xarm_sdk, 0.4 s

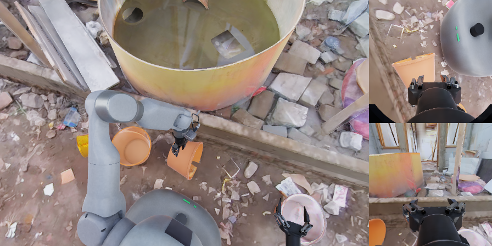R 419 -338 515, 93 25 -29, 26 -97 0, 97. L 377 196 316, -25 -13 -96, -97 8 24, 55. Camera 188 41 1411, 30 19 -94, 55 -84 0
right.set_servo_cartesian([418.9, -337.8, 515.5, 179.2, -73.4, 16.0])
right.set_gripper_position(850)
left.set_servo_cartesian([377.4, 195.8, 316.1, 165.8, -8.3, -92.6])
left.set_gripper_position(481)

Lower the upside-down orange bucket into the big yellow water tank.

left.set_servo_cartesian([381.6, 150.4, 308.4, 160.3, -4.0, -96.7])
left.set_gripper_position(492)
